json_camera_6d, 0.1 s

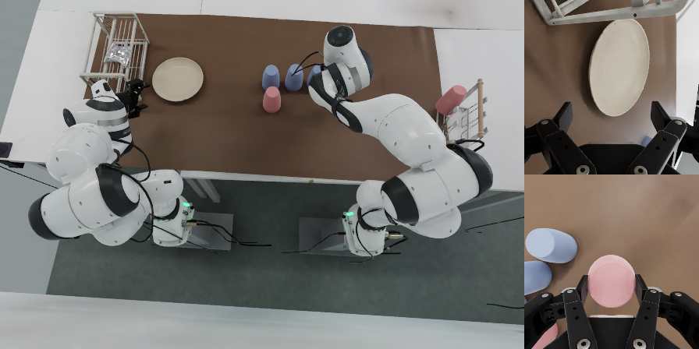R 281 -333 1135, 21 11 97, 67 71 -23, 60. L -456 -315 1190, 38 -43 82, 32 -77 -55, 87. Camera 1168, 0 -30 -95
{"right": {"position": [0.281, -0.333, 1.135], "rotation": [0.712, -0.698, -0.074, 0.669, 0.707, -0.229], "gripper": 0.060}, "left": {"position": [-0.456, -0.315, 1.190], "rotation": [-0.866, -0.477, 0.151, 0.325, -0.766, -0.555], "gripper": 0.087}}

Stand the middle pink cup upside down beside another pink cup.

{"right": {"position": [0.244, -0.345, 1.143], "rotation": [0.711, -0.698, -0.090, 0.663, 0.707, -0.247], "gripper": 0.020}, "left": {"position": [-0.456, -0.315, 1.190], "rotation": [-0.865, -0.478, 0.151, 0.327, -0.766, -0.554], "gripper": 0.088}}
